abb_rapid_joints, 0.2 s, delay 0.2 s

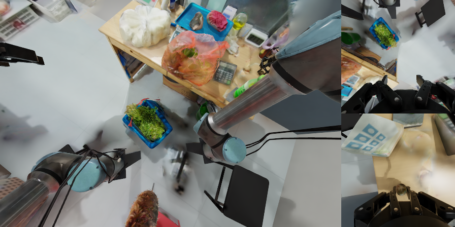R joints 35 -65 94 -119 -90 -5, 461 -754 19, 0 0 -100, 76 65 0, 36. L joints 72 -127 111 -102 -81 -14, 370 378 346, 48 0 -88, 2 100 1, 88. Camera 70 1 650, 26 -10 -96, -15 -99 6
T_ROB_R: MoveAbsJ [34.5,-65.4,94.2,-118.7,-90.1,-5.5], vmax, fine, tool0;
T_ROB_R: g_MoveTo 36.1;
T_ROB_L: MoveAbsJ [71.9,-126.8,111.2,-101.8,-81.4,-14.5], vmax, fine, tool0;
T_ROB_L: g_MoveTo 87.6;

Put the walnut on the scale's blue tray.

T_ROB_R: MoveAbsJ [34.8,-67.6,91.8,-114.1,-90.1,-5.2], vmax, fine, tool0;
T_ROB_R: g_MoveTo 0.0;
